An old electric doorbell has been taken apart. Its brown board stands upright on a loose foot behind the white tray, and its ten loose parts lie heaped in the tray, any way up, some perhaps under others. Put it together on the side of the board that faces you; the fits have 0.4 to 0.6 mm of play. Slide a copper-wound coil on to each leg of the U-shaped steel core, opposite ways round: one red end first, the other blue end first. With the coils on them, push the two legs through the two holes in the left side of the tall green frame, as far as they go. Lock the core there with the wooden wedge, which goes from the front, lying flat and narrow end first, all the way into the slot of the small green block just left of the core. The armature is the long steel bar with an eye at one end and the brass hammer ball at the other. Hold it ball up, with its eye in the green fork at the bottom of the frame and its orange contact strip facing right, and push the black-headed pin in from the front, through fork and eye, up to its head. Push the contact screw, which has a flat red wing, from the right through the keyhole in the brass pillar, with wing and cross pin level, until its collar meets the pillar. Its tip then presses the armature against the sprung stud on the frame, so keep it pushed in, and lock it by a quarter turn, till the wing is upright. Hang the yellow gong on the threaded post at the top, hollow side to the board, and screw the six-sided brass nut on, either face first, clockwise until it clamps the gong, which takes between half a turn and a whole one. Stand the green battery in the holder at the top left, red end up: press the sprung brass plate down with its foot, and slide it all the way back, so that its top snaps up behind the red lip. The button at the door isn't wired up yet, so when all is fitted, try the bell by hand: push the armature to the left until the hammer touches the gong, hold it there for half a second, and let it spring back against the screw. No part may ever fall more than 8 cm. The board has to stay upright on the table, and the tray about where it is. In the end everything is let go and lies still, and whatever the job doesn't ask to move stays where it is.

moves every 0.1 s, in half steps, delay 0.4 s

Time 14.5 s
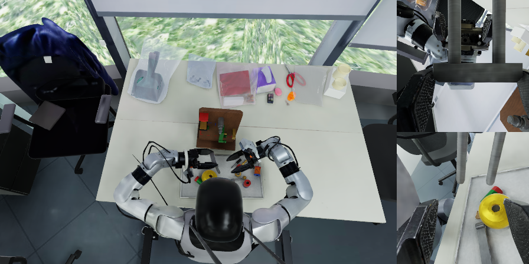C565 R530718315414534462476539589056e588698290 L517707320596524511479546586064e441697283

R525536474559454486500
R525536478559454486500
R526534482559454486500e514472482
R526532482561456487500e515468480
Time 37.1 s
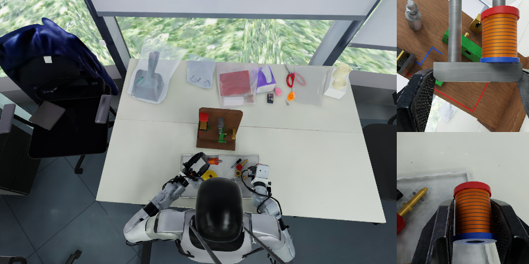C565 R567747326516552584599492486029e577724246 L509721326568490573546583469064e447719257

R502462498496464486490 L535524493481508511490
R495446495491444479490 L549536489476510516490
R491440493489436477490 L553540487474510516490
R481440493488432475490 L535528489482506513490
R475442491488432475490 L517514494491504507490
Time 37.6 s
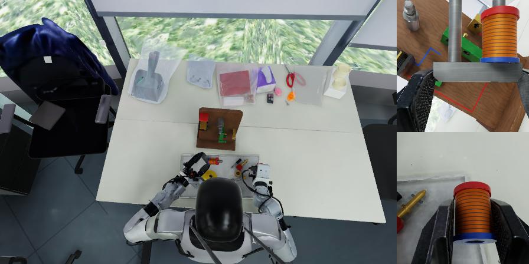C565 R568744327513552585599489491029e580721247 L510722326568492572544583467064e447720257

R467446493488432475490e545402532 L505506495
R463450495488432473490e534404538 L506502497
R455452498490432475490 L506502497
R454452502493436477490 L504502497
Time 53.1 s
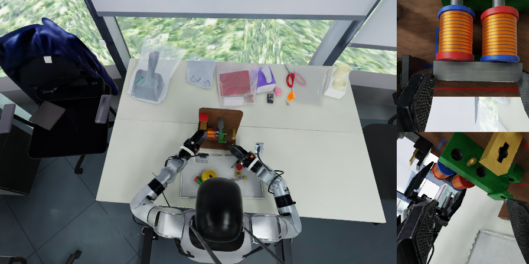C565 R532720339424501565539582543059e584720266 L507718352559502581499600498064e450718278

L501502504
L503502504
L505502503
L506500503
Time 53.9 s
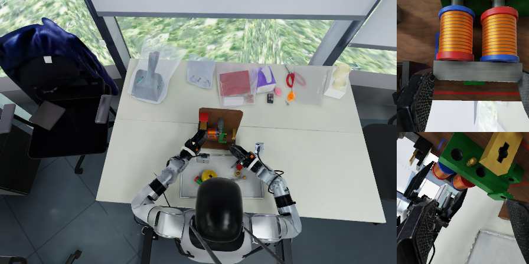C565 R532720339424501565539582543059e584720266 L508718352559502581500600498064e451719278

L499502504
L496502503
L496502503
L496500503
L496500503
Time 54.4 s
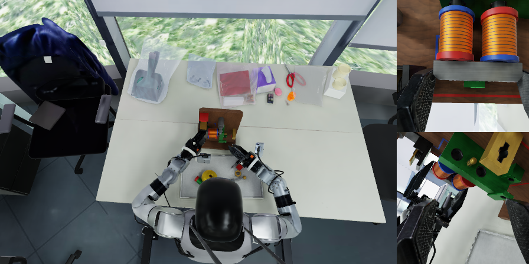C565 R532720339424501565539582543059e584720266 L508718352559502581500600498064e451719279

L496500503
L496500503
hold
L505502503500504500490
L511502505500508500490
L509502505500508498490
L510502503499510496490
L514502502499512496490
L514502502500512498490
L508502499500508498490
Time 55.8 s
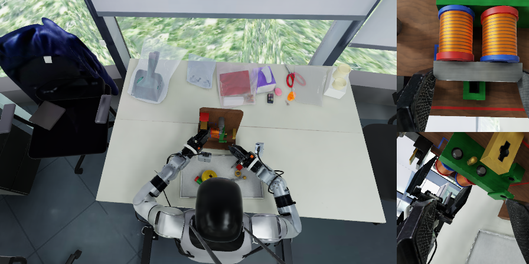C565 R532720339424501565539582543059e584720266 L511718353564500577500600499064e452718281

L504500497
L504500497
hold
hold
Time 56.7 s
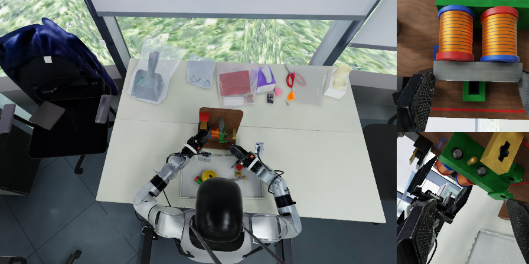C565 R532720339424501565539582543059e584720266 L511718354565500576501600499064e452718282

R475526451547456459513 L479498495
R477538453543454458500 L467500480
R479548452539450458500 L463500469
R481556452534448457500 L467502464
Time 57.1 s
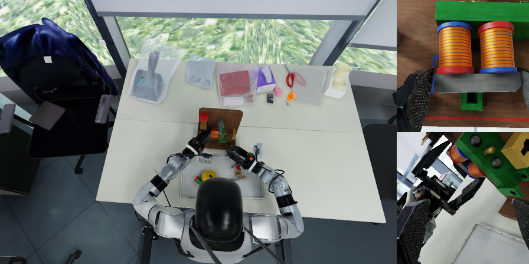C565 R530720335417500555540569561076e586719267 L513718352567501574500600498069e452718281

R481564454530448455500 L479502477
R483570454528446452500 L490504489
R486582456523446450500 L498506498
R488590455519446449500 L496510499
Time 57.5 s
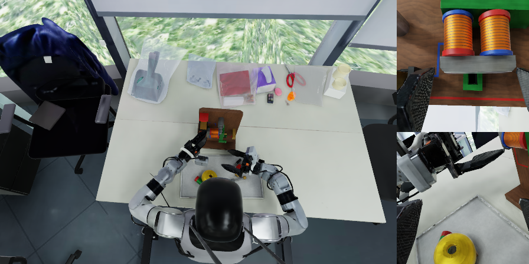C565 R526725326405511529531540586083e588716270 L508718349565500576501600500068e449717277

R491584463514456456500 L496510499
R494572469511464464500 L496510499
R497544482505480479500 L496510501
R499522494503492490500 L498508500
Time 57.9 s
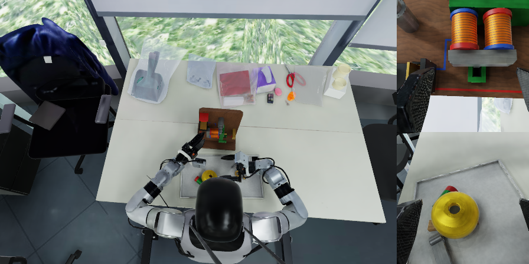C565 R522737319406535501508519598083e587713277 L507716347566498576502600501068e447716275

R500506500 L498506500
L498504500
hold
hold
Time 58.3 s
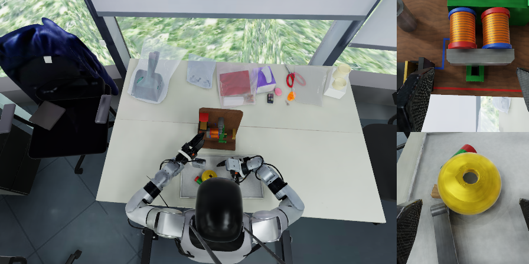C565 R521747314416552485491514599083e585713281 L506717347565499576502600500068e447716275

hold
hold
hold
R484512498499500504500
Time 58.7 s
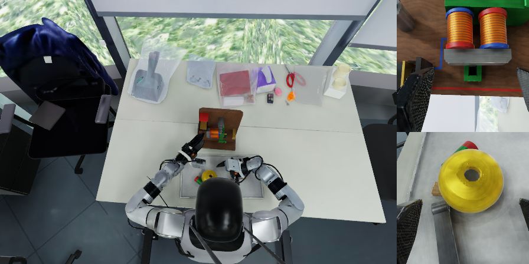C565 R521747313416553485491514599083e585713282 L506718346565500576501600499068e447716275

R467522497499500508500
R463530495499500506500
R467530495
R473526492
R475522493
R485514496
R495508497
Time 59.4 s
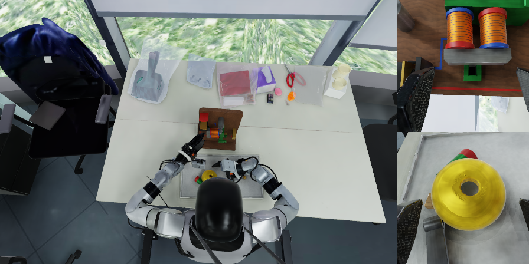C565 R515750313414549485491513599083e582716282 L506718346565500576501600499068e447716275

R502504498498500500473
R500502498498500502473
R500502498498500500484
R499502496498500500487
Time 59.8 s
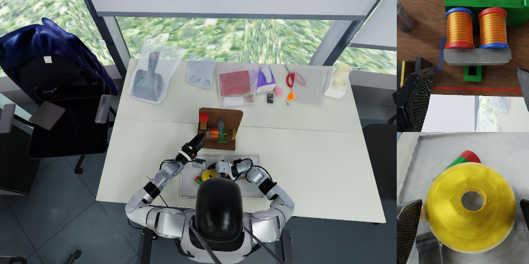C565 R511753313414549485491513599083e579718283 L506718346565500576501600499068e447716275

R499502496498500500487
R499502496498500500487
R499482496
R499462496
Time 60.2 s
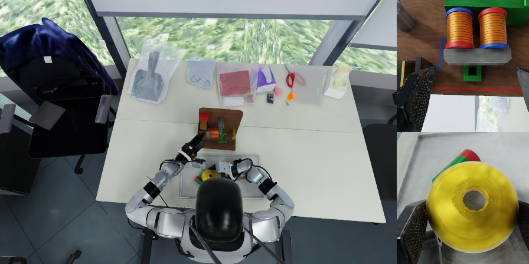C565 R511753313414549485491513599070e579718283 L506718346565500576501600499068e447716275

R499444496
R496434503
R496452503
R496474503
R499488504
R499490506
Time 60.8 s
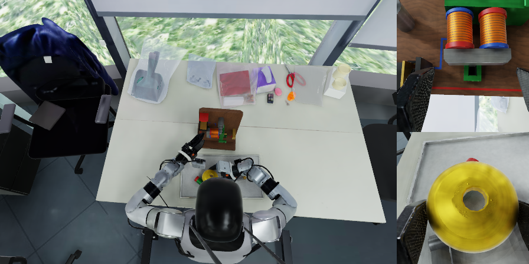C565 R512748312415550485491515598070e581717283 L506718346565500576501600499068e447716275

R499490506
R499492506
R499494504
R501496504
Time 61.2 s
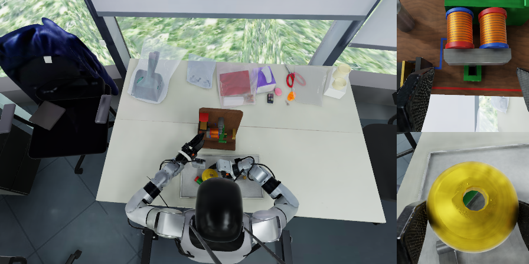C565 R512745311415550484491516598070e582715284 L506718346565500576501600499068e447716275

R500496502
hold
hold
hold
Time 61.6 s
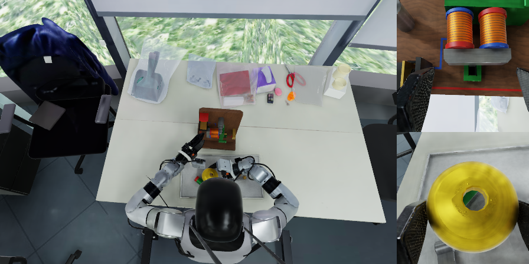C565 R512744312414549485491515598070e582715284 L506718346565500576501600499068e447716275

R518478501513496494490 L498494472488500490500
R539454503527494488490 L498486444477500479500
R557428504542490482490 L500468417465502465491
R563412503548488479490 L504454411460502457491
R562408507553488476490 L503450421457506454495
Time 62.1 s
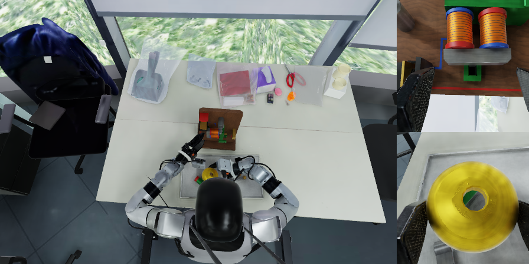C565 R512743312414550485491513599070e583714284 L506718346565501576502600498068e446716273

R554410513555488476490 L505450437457510452500
R543418520557488476490 L506452455459516449500
R538422525559488476490 L505454465458520447500
R531428532561488475490 L503454479462524447500
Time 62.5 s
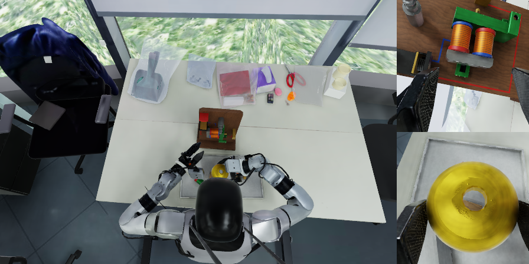C565 R523731314422562495485490598070e590703282 L504715333565506576521595475060e443715263

R528432539563488473490 L503456490464526444500
R518438544565490473490 L500458516468530444500
R517442546565492471490 L501460536470532444500
R509448549565492471490 L498468547477528451500
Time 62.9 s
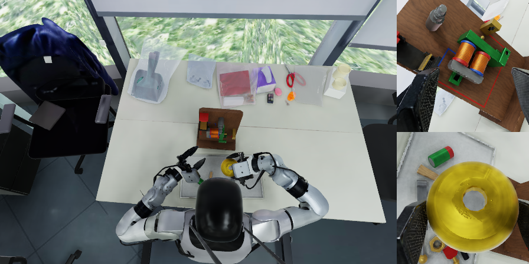C565 R531716316432573511473461588070e595691279 L505708326572504569543575450060e443714258

R504452554565492473490 L500482542478524461500
R490464558563494473490 L500496526485514478500
R480472561563494473490 L501504510490508489500
R465480566565494473490 L504506499495504497500
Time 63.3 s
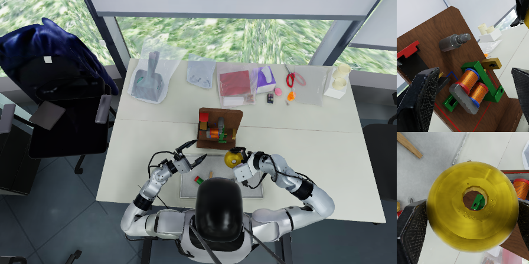C565 R532705321442574534456436563070e595685280 L505699329582489556553550432060e445717263

R457490571565496473490 L506502497
R459496564555498478490 L506502497
R470500559546502481490 L506500497
R490500544527506490490 L504500497
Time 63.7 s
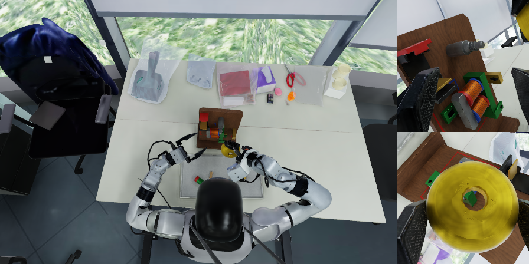C565 R528698329449565557440426530070e593683286 L504697334584483551554537424060e447719269

R502496530514508496490
R510494531506508499490
R509490537504506501490
R508490543504506501490
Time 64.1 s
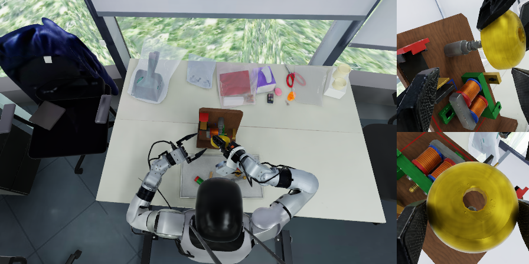C565 R519698337452552571429430504070e586684295 L505698334584483551553536424060e447719269

R506492542505506503490e495510507
R506490531505506503490e495510505
R507490523505506503490
R509486519506506501490
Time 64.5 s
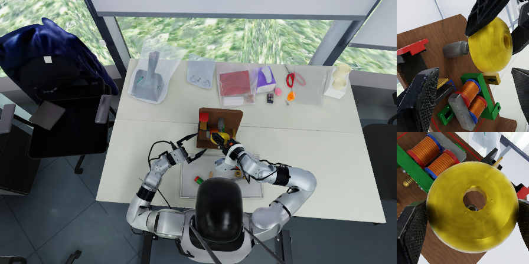C565 R519698340454551573428431503070e585685296 L505697334585483550553536423060e447719269

R508490517504506501490
R508490515505506503490
R506488515505506503490
R506490511505504503490
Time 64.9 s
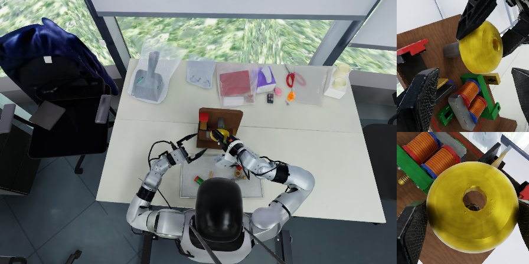C565 R519698343454551572428431504070e584686297 L505697334585482550553536423060e447719269

R503496508
R503496504
hold
hold
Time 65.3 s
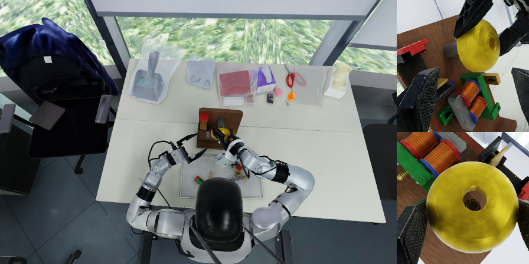C565 R520697344455551574428431504070e584686297 L505697333585482550553536423060e447719269

hold
hold
hold
R499502504
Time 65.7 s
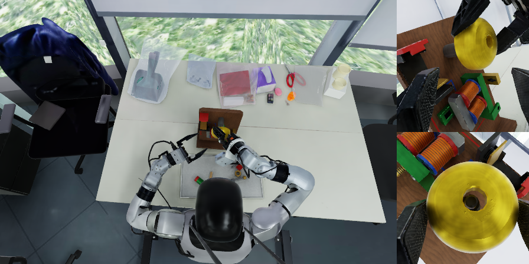C565 R520697345455549575429430504070e584686297 L505697333585482550553536423060e447719269

R499502510
R498504514
R496504515
R497504508
R496502503
R496500501
R497500505
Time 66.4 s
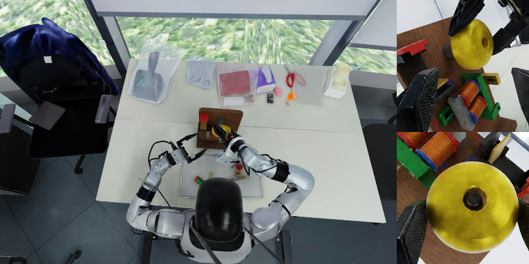C565 R520697347456549575429430504070e584686297 L505697333585482550553536423060e447719269

R497500506
R495500507
R497498506
R499498508
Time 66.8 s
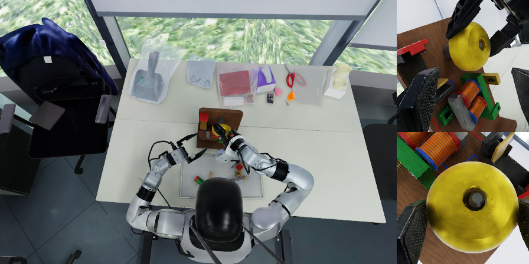C565 R521697348456549575429430504070e584686297 L505697333585482550553536423060e447719269

R499500504
hold
hold
hold
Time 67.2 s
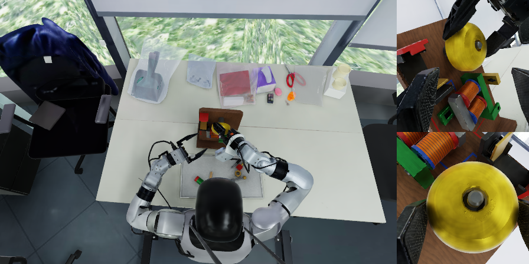C565 R520697349455549575429430504070e584686298 L505697333585482550553536423060e447719269

R498500502
R499500506498500502490
R499500510
R500500512
R499500508
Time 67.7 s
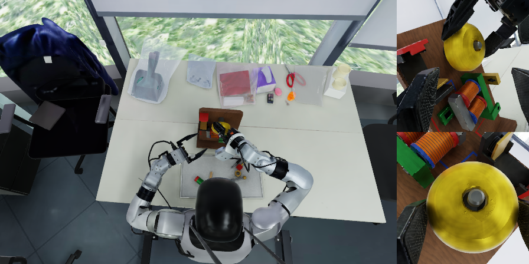C565 R520697350455549575429430504070e583686298 L505697333585482550553536423060e447719269

hold
hold
hold
hold
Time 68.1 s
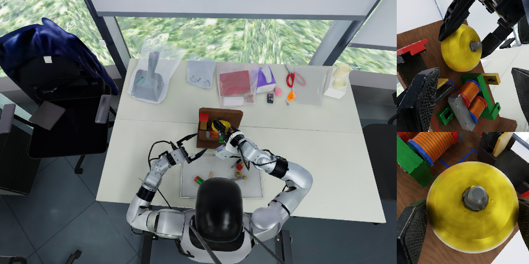C565 R520697352455549575430429504070e583686298 L505697333585482550553536423060e447719269

hold
R500500502
R499500506
R499500510
R500500512
R499500508
hold
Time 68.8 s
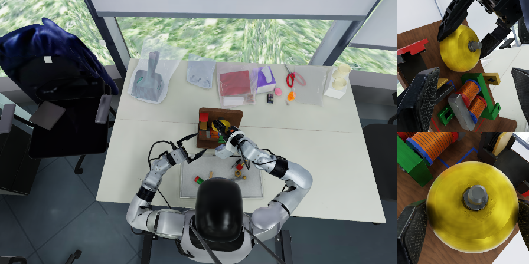C565 R520697352455549574430429504070e583686298 L505697333585482550553536423060e447719269

hold
hold
hold
R502500502500500500514 L470490500
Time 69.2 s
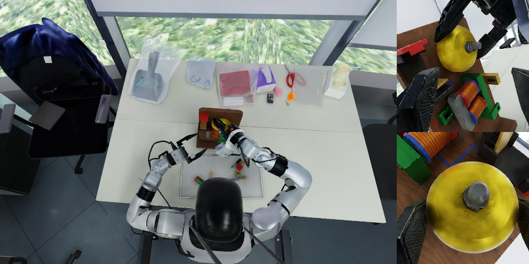C565 R520697354455549574429429504070e582686299 L505697333585482550553536423060e447719269

R502500500500500500509 L439480500
R502500500500500500505 L416470504
L412464504
R510492482 L440474502
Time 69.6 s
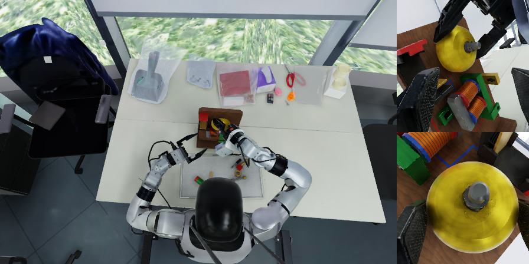C565 R520697354455549574430429504071e582686299 L505698333585483550553536423060e447719269

R520482469 L470484502
R522476456 L492492499
R520474455 L494496501
R506494439486494490500 L496496501
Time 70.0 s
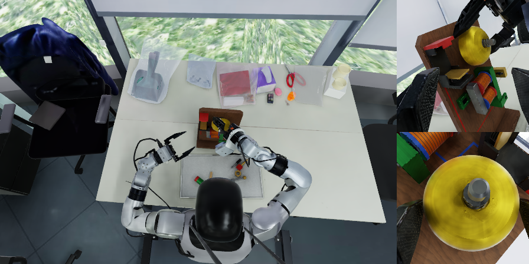C565 R521697354455549575430429504078e583685298 L493694334585483550553536423060e444715267

R491514424475490479500 L496498501
R477542410461486469460
R478562404453486464460
R479588410448486459465
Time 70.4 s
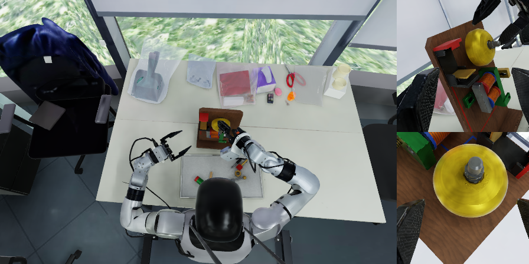C565 R525693348456550575429430505078e586683295 L490693334585482550553536423060e444715266

R484604417447486457484
R486614431449486457494e454494535
R490616441452488458500e450496533
R494622456454490460500
